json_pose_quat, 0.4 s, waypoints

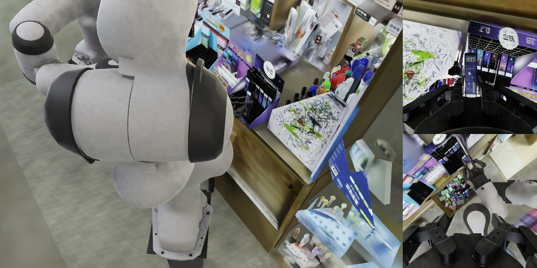R 184 -102 429, -1 -3 -100, -54 -84 3, 85. L 333 -187 129, 96 -2 -28, -5 97 -24, 22. Camera -125 -739 925, 27 52 -81, 88 -47 0
{"right": {"position": [0.184, -0.102, 0.429], "rotation": [0.015, 0.959, -0.282, 0.000], "gripper": 0.085}, "left": {"position": [0.333, -0.187, 0.129], "rotation": [0.594, -0.091, 0.795, -0.081], "gripper": 0.022}}

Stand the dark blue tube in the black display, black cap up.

{"left": {"position": [0.366, -0.165, 0.113], "rotation": [0.610, -0.134, 0.778, -0.075], "gripper": 0.000}}
